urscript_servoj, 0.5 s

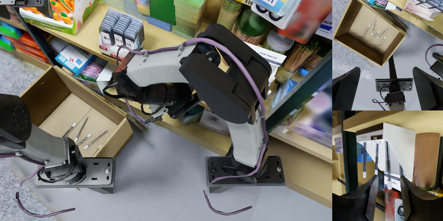R joints 59 113 69 -82 35 -39, 204 -120 543, 24 -72 -65, 94 33 -2, 37. L joints 11 86 109 -87 6 10, 278 271 755, 46 -2 -89, -1 -100 2, 87. Camera -116 -5 1154, 39 -2 -92, -1 -100 1
servoj([1.0225, 1.9724, 1.1977, -1.4321, 0.6186, -0.6829]) # right
rq_move(148) # right
servoj([0.1968, 1.5003, 1.9054, -1.5098, 0.1115, 0.1723]) # left
rq_move(0) # left

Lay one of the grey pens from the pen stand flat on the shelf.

servoj([1.0022, 1.9893, 1.1630, -1.4803, 0.6702, -0.7267]) # right
rq_move(149) # right
